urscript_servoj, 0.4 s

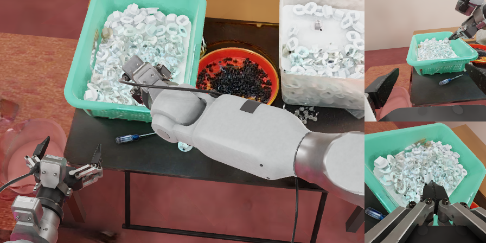R joints 44 79 -91 75 106 -23 25, 740 89 141, 75 26 -61, 57 -71 40, 1. L joints 63 -47 -20 -131 -52 33 -29, 546 211 170, 96 -14 -25, -14 -99 0, 100. Camera 12 -14 1095, 53 1 -85, 2 -100 0
servoj([0.7669, 1.3754, -1.5852, 1.3135, 1.8548, -0.4071, 0.4331]) # right
rq_move(253) # right
servoj([1.1037, -0.8269, -0.3529, -2.2874, -0.9058, 0.5696, -0.5099]) # left
rq_move(0) # left

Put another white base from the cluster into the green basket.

servoj([0.5332, 1.5192, -1.5190, 0.9044, 1.7435, -0.3355, 0.2297]) # right
rq_move(255) # right
